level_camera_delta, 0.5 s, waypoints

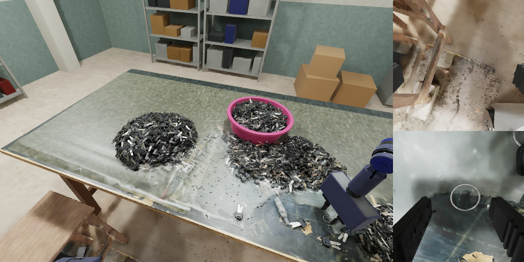R 464 645 290, 0 100 0, 12 0 -99, 43. L -435 903 226, -1 86 51, 100 0 2, 82. Base. Camera 669, 0 67 75, 100 -1 0

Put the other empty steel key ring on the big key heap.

R500509500500500500501 L500500500500500500500 B500500500
